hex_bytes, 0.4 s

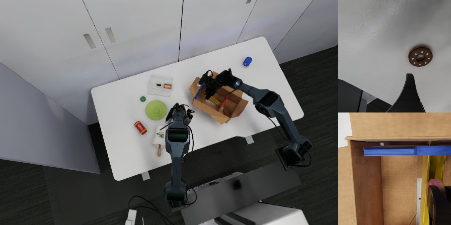R 226 1354 513, -21 98 0, 50 11 86, 9. L 102 1383 325, 24 96 -10, 42 -1 91, 53. Camera 1455, 0 96 28, 100 0 0

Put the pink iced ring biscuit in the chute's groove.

7F684280E800800800F53800800800800800800748
